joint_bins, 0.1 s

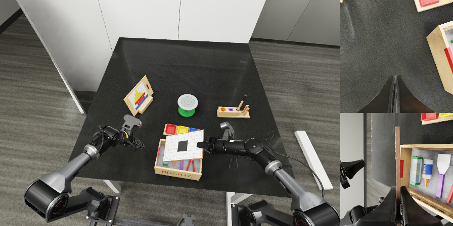R joints 25 66 -43 61 43 -9, 234 -94 234, 29 78 -55, 1 -58 -82, 4. L joints -21 69 -47 2 45 -2, 263 208 185, 40 -18 -90, -41 -91 0, 0. Camera -137 33 999, 57 2 -82, 6 -100 2

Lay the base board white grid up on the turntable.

115 144 117 139 137 106 0 128 128 128 128 128 129 0
